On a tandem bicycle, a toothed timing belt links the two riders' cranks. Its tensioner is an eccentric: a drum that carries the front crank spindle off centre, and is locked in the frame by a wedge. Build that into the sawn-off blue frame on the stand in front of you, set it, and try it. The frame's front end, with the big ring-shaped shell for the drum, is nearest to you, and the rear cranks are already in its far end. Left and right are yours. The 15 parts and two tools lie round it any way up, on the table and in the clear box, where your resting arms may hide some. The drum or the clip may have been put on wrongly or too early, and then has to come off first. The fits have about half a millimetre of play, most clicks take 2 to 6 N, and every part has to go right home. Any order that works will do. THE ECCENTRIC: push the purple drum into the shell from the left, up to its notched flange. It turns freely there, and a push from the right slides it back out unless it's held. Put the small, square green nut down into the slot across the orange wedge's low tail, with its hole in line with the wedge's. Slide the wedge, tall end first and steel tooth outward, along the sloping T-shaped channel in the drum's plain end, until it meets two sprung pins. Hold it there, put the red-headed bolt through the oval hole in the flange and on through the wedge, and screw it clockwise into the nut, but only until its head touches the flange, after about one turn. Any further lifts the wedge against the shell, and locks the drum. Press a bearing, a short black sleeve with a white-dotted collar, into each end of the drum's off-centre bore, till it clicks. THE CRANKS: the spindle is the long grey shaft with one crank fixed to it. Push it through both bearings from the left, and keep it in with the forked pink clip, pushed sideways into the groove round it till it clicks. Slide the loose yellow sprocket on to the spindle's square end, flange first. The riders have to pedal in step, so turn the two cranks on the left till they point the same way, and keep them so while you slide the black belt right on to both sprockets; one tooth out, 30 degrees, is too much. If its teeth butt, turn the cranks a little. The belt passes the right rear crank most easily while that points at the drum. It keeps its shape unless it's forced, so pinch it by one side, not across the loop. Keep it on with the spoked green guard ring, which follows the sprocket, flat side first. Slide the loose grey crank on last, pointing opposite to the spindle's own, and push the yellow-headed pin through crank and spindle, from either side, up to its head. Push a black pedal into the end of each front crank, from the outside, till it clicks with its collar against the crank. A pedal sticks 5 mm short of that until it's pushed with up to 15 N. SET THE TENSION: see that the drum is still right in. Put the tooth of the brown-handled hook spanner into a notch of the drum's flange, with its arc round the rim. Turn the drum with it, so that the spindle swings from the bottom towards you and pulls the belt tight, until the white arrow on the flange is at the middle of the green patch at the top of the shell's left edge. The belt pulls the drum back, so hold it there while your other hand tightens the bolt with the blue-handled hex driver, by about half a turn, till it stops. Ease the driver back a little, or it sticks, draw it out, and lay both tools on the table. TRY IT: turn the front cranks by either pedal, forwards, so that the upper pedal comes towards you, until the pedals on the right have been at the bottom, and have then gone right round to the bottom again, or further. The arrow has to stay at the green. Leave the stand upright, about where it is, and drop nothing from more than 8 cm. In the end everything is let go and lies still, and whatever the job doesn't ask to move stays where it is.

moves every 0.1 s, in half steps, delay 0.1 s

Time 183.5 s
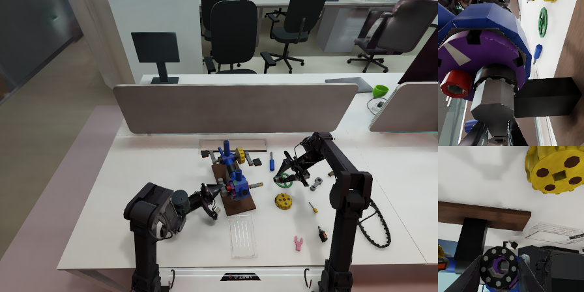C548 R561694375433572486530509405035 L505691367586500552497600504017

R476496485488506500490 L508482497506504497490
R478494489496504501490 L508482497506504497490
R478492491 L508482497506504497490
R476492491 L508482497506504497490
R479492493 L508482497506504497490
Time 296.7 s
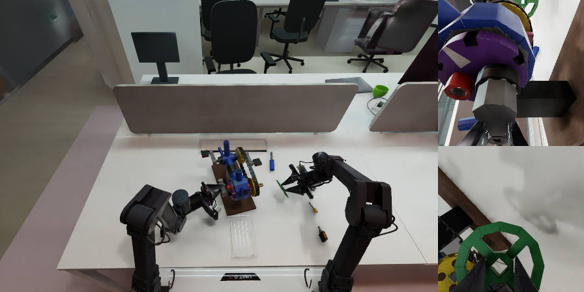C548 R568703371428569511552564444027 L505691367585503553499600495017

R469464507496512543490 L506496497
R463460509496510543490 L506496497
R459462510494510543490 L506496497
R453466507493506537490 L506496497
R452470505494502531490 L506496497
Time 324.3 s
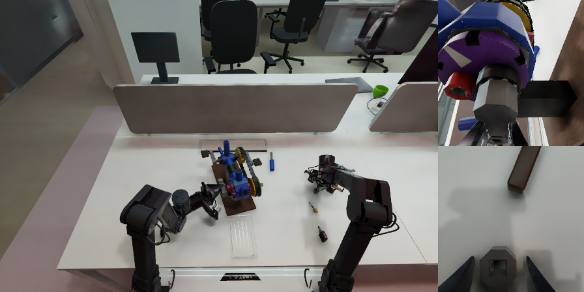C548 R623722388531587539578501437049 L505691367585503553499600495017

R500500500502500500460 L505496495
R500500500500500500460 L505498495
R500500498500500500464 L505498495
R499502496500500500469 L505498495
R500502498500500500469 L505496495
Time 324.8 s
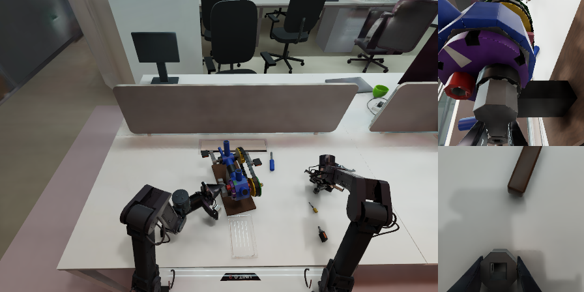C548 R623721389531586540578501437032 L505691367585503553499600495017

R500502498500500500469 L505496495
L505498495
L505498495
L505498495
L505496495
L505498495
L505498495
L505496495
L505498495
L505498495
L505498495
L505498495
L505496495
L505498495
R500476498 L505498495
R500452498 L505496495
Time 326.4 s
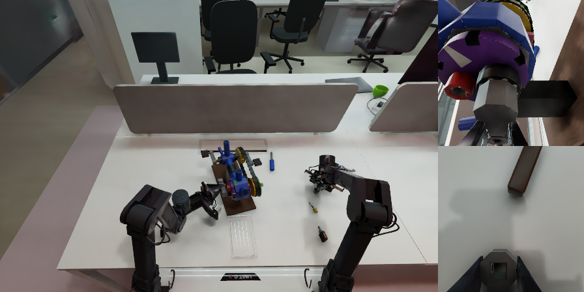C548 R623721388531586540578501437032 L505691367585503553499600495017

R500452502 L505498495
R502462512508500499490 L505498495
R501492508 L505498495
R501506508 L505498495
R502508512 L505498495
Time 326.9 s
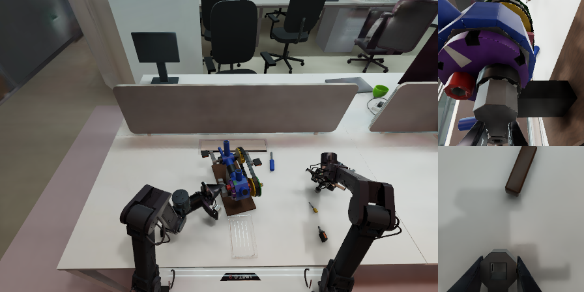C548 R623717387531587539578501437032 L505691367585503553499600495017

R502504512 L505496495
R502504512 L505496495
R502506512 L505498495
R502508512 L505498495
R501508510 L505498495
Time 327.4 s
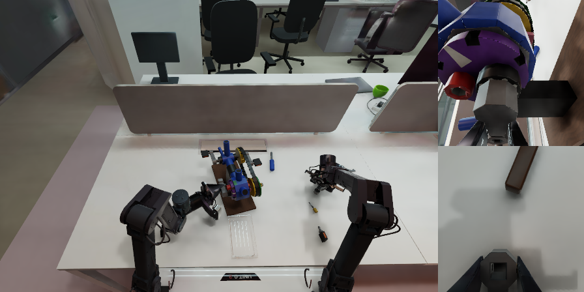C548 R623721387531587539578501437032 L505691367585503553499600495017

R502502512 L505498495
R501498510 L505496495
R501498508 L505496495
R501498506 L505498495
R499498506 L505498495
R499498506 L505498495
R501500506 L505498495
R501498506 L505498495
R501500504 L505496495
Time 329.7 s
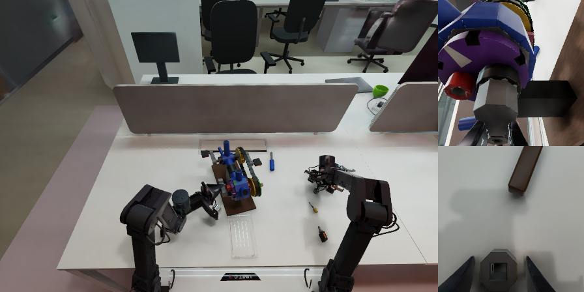C548 R623722389531586540578502437049 L505691367585503553499600495017

R495482493 L505496495
R490466485 L505498495
R485452480 L505498495
R482452476 L505498495
R489472481 L505498495
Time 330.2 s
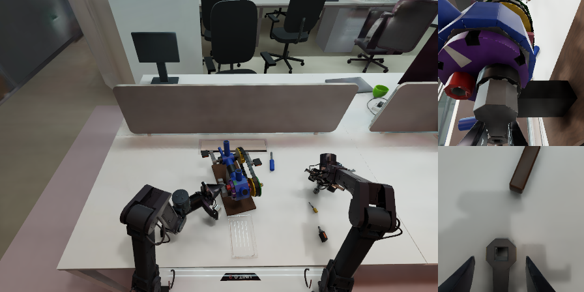C548 R621715386531586541578502438049 L505691367585503553499600495017

R497490490 L505498495
R501502496 L505496495
L505496495
L505498495
L505498495
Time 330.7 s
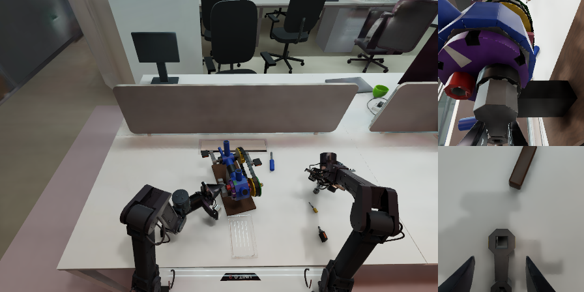C548 R620713385531586540578501438049 L505691367585503553499600495017

L505498495
L505498495
L505498495
L505498495
L505498495
L505498495
L505496495
R493478491 L505498495
R483458480 L505498495
R490472485 L505498495
R499502494 L505496495
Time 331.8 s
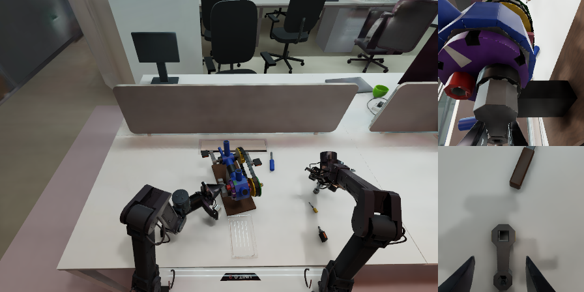C548 R618708383531585541578502437049 L505691367585503553499600495017

R506518501 L505498495
R507520505 L505498495
R507518507 L505496495
R507518505496500501500 L505498495
R505512503 L505498495
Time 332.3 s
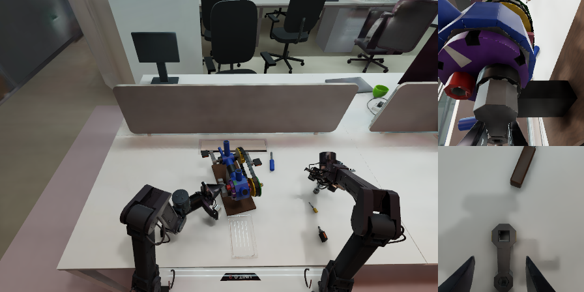C548 R618711384531586540578501437049 L505691367585503553499600495017

R502506502 L505498495
L505498495
L505496495
L505498495
L505498495
L505496495
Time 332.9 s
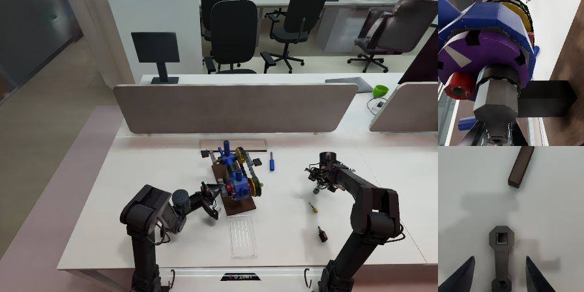C548 R619711384531586540577501437049 L505691367585503553499600495017

L505498495
L505498495
L505496495
L505498495
L505498495
L505498495
R505514507 L505498495
R512528514 L505498495
R513530516 L505496495
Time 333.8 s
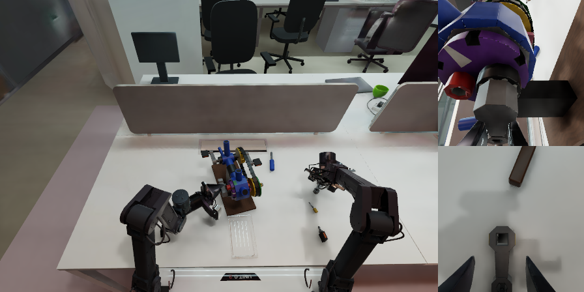C548 R619714384531587539578500437049 L505691367585503553499600495017

R510518515 L505496495
R508512515 L505498495
R506512515 L505498495
R506512513 L505498495
R506510511 L505498495
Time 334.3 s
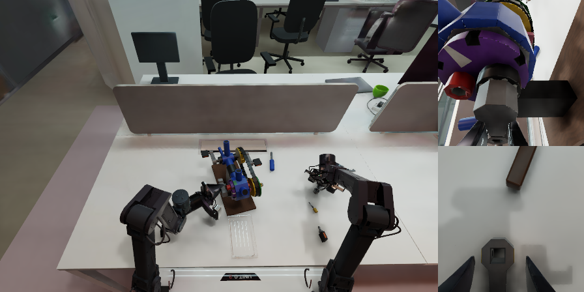C548 R622719387531587538578500437049 L505691367585503553499600495017

R506510511 L505498495
R506510511 L505498495
R503508510 L505498495
R501502506 L505498495
R501498504 L505498495
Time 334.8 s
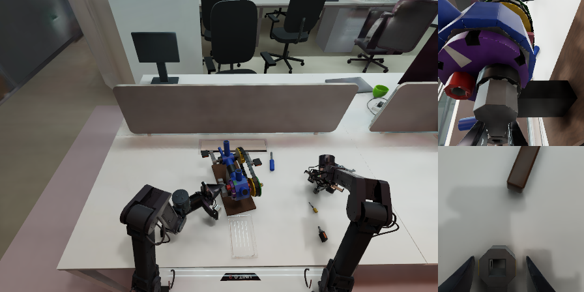C548 R623722388531587538578500437049 L505691367585503553499600495017

R501498504504500499460 L505498495
R501498504504500499460 L505498495
R500498502502500500464 L505496495
R500500500502500500469 L505496495
R500500500500500500469 L505498495
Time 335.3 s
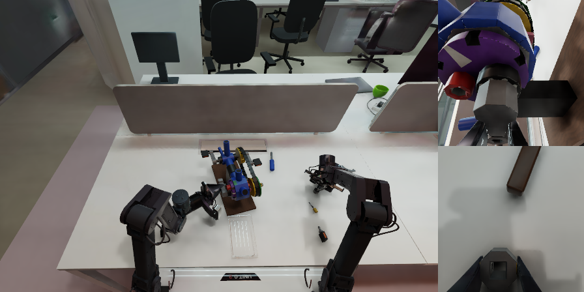C548 R623721389531587539578501437032 L505691367585503553499600495017

R500500500500500500469 L505498495
L505498495
L505496495
L505498495
L505498495
L505496495
L505498495
L505498495
L505498495
L505498495
L505496495
L505498495
L505498495
L505498495
R500476500 L505496495
R500452500 L505498495
R500454500 L505498495
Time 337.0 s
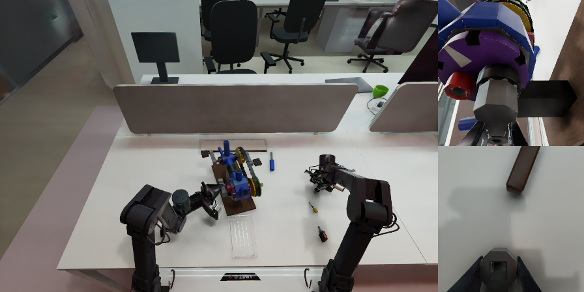C548 R623720388531587538578500437032 L505691367585503553499600495017

R498470500 L505496495
R498502498 L505498495
R498512500 L505498495
R498516502 L505496495
R498516502 L505498495
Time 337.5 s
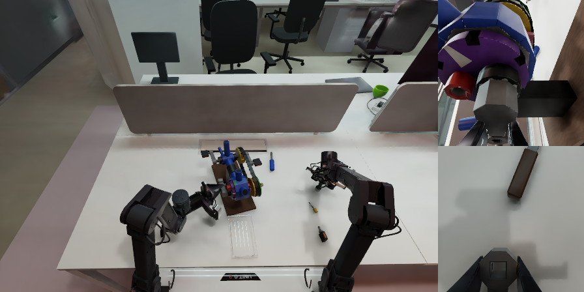C548 R623717388531587539578501437032 L505691367585503553499600495017

R498514502 L505498495
R498514502 L505498495
R500518502 L505498495
R500518502 L505498495
R499510504 L505498495
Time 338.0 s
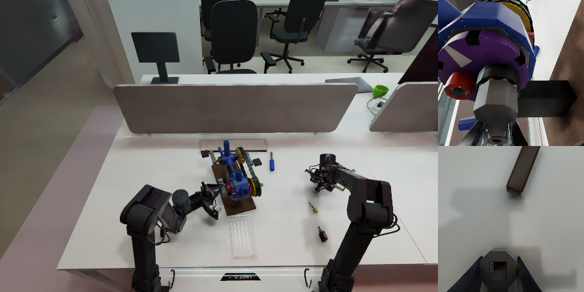C548 R623720388531587539578500437032 L505691367585503553499600495017

R499504504 L505496495
L505498495
L505498495
L505498495
L505498495
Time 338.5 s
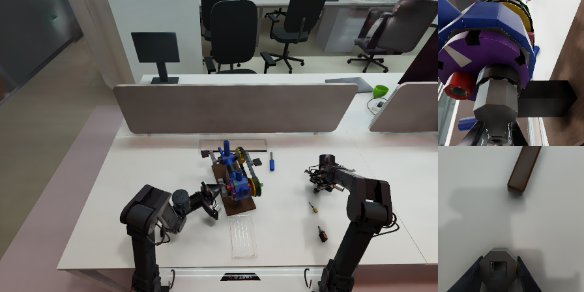C548 R623721389531587539578501437032 L505691367585503553499600495017

L505498495
L505496495
L505496495
L505498495
L505498495
L505498495
L505498495
L505498495
L505498495
L505498495
R502500500500498502519 L505498495
R502500500500498502519 L505498495
R500500500500500502516 L505498495
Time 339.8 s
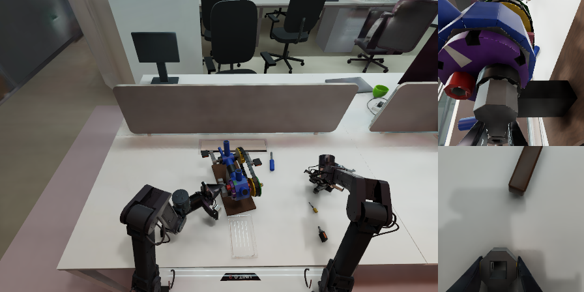C548 R623721389531586540578501437040 L505691367585503553499600495017

L505498495
L505498495
L505498495
L505498495
R493484493 L505498495
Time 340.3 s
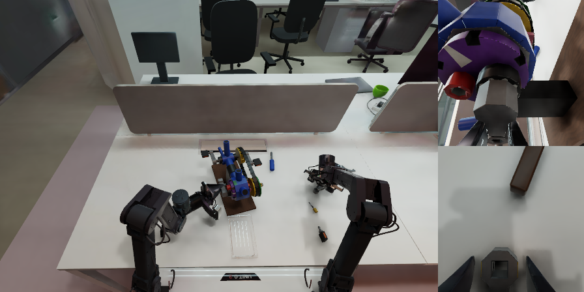C548 R622721389530587540578501438049 L505691367585503553499600495017

R488468486 L505498495
R485454478 L505498495
R480450477 L505498495
R487470482 L505496495
R496488488 L505498495
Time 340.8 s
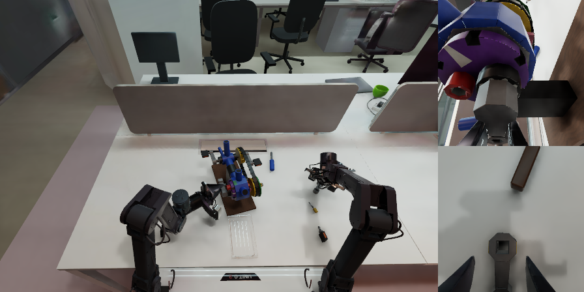C548 R620714386530587540578502438049 L505691367585503553499600495017

R501498494 L505498495
R501498496 L505498495
R502496498 L505498495
R502496498 L505498495
L505498495
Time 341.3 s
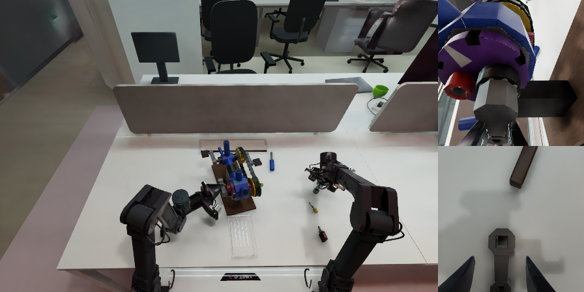C548 R620713385530587539578502438049 L505691367585503553499600495017

L505498495
L505498495
L505498495
L505496495
L505496495
L505498495
R491480491 L505498495
R483460482500500498500 L505498495
R490474489 L505498495
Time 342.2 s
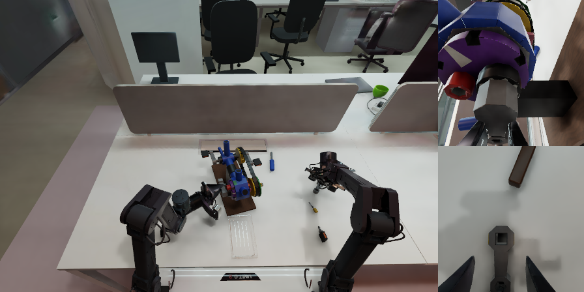C548 R619710384531587539578501437049 L505691367585503553499600496017

R500500498 L505498495
R507516503 L505498495
R509520507 L505498495
R509520509 L505498495
R507520509 L505498495
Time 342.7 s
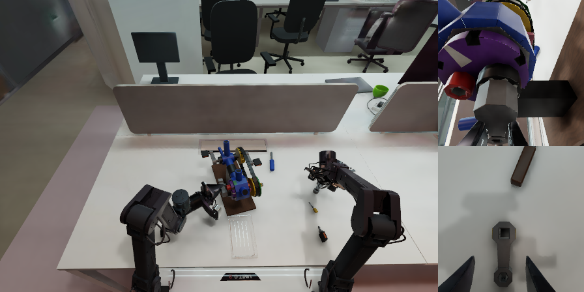C548 R618709384531586540578501437049 L505691367585503553499600496017

R505514505 L505498495
R503510504 L505498495
R500506502 L505496495
R500506502 L505498495
R500506502 L505498495
R500506502 L505498495
R500506502 L505498495
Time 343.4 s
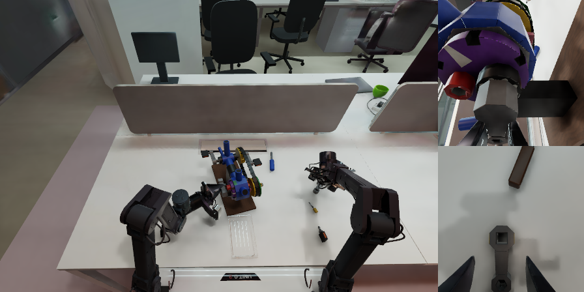C548 R619711384532586539577501437049 L505691367585503553499600496017

L505498495
L505498495
L505498495
L505498495
L505498495
L505498495
L505498495
R507516507 L505498495
R512528512500502500500 L505498495
R510532513 L505498495
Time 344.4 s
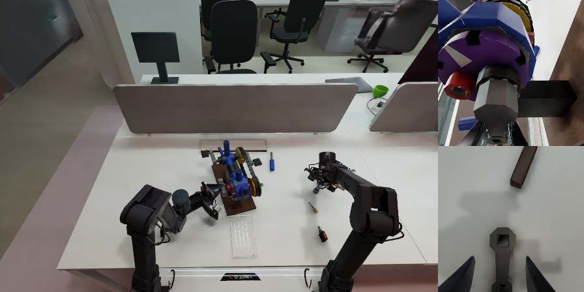C548 R619713385531587539578501437049 L505691367585503553499600496017

R508520511 L505498495
R508514511 L505498495
R505512509 L505498495
R505512509 L505498495
R505510509 L505498495
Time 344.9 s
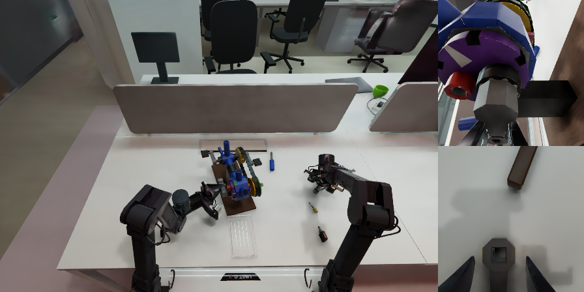C548 R621719387531587539577500437049 L505691367585503553499600496017

R505510509 L505498495
R506510511 L505498495
R505506509 L505498495
R503500508 L505498495
R501496506 L505498495
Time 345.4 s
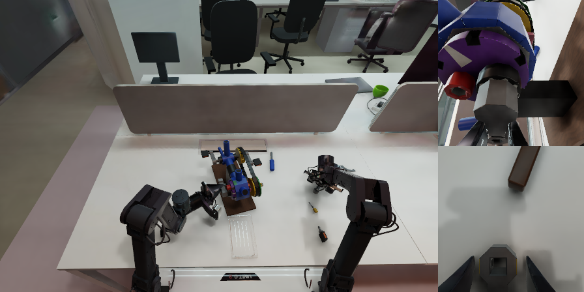C548 R622722388531587539577500437049 L505691367585503553499600496017

R501496504502500500460 L505498495
R501496504502500500460 L505498495
R501496504502500500464 L505498495
R500498502502500500469 L505498495
R500498502500500500469 L505498495
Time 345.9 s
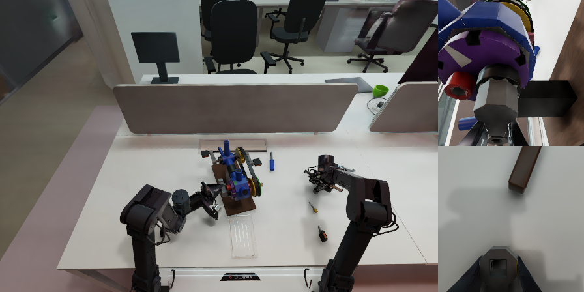C548 R622722388531587539577501437032 L505691367585503553499600496017

R500498500500500500469 L505498495
L505498495
L505498495
L505498495
L505498495
L505498495
L505498495
L505498495
L505498495
L505498495
L505498495
L505498495
L505498495
L505498495
R500474500 L505498495
R500446500 L505498495
R497432507505496503490 L505498495
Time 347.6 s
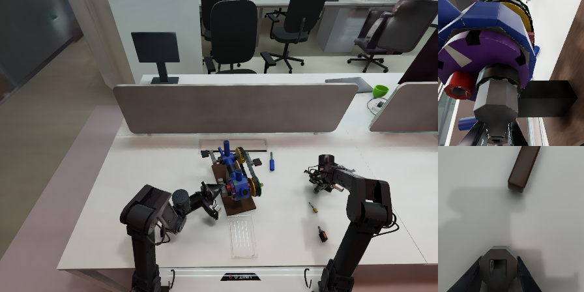C548 R622720388531587539577500437032 L505691367585503553499600496017

R492436511507490507490 L505498495
R480452517510484515490 L505498495
R472458528517482520490 L505498495
R467462537524482525490 L505498495
R464462546530484528490 L505498495
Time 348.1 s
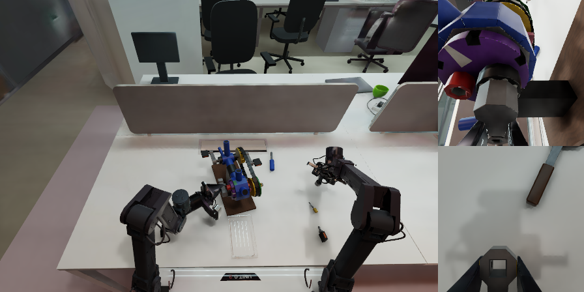C548 R619707392519586548582513444032 L505691367585503553499600496017

R463462550533486530490 L505498495
R463466550533488530490 L505498495
R462470546533492532490 L505498495
R462470546533494534490 L505498495
R462470542531494534490 L505498495
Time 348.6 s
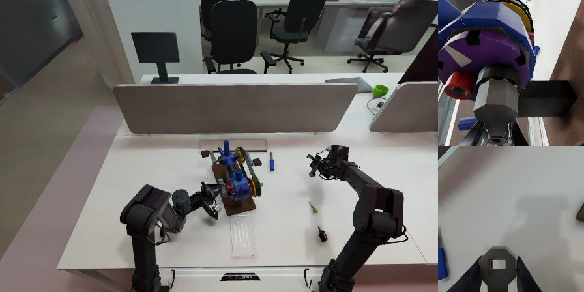C548 R611701401496574567580542457032 L505691367585503553499600496017

R464470542531494534490 L505498495
R463476536530494536490 L505498495
R462478532528494538490 L505498495
R459478526526492539490 L505498495
R459476522526490539490 L505498495
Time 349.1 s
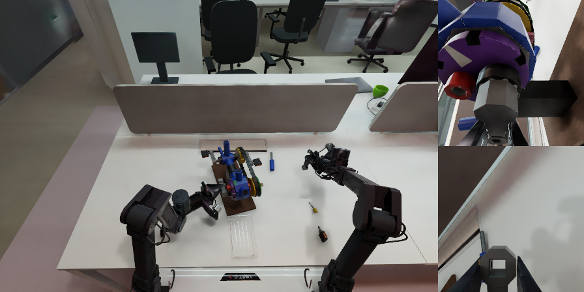C548 R603696408476555580566570471032 L505691367585503553499600496017

R458478516524488539490 L505498495
R459476510522486539490 L505498495
R458476500520484540490 L505498495
R455476495520482538490 L505498495
R451478485518480538490 L505498495
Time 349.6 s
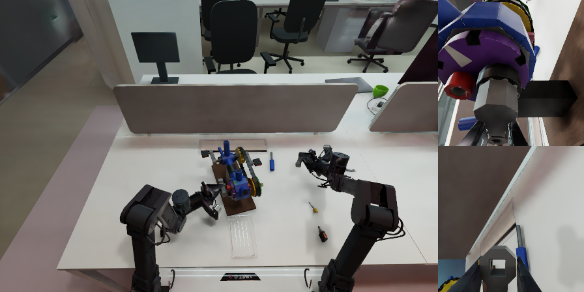C548 R594693410456533584543589488032 L505691367585503553499600496017

R450478477515478536490 L505498495
R447480467513472534490 L505498495
R444480460513470532490 L505498495
R438486449510466529490 L505498495
R437488443508464527490 L505498495
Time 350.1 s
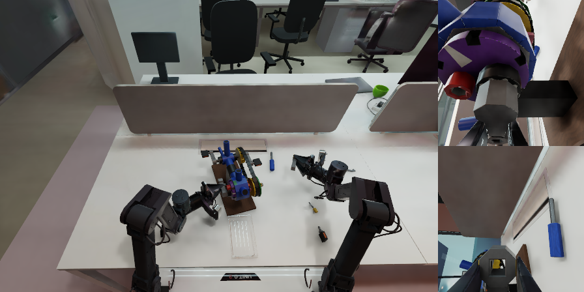C548 R583690403436511576519598501032 L505691367585503553499600496017

R458490462505474518490 L505498495
R460492459504476514490 L505498495
R454496450502472514490 L505498495
R457502454501474510490 L505498495
R458502452501472508490 L505498495
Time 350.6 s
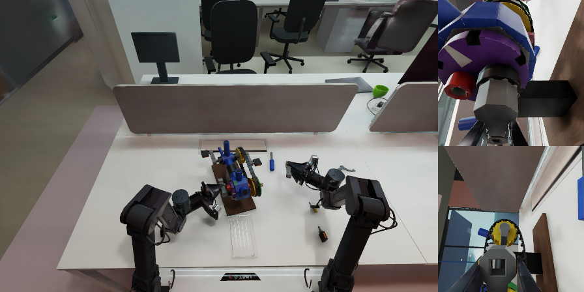C548 R573689392421500561504600506032 L505691367585503553499600496017

R454506446501470508490 L505498495
R456508450499472506490 L505498495
R454508448499472504490 L505498495
R452510446499470504490 L505498495
R456512450496472503490 L505498495
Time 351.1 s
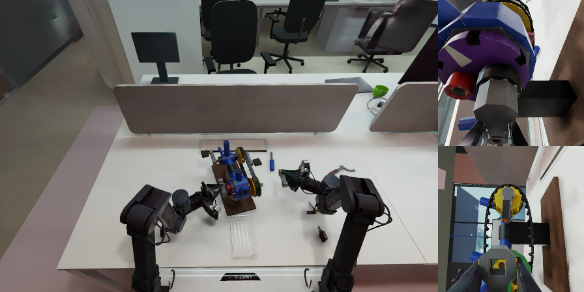C548 R563690381410496544498600505032 L505691367585503553499600496017

R457510458498476502490 L505498495
R463510467500482502490 L505498495
R463510469500484500490 L505498495
R474506477500488500490 L505498495
R476504487 L505498495
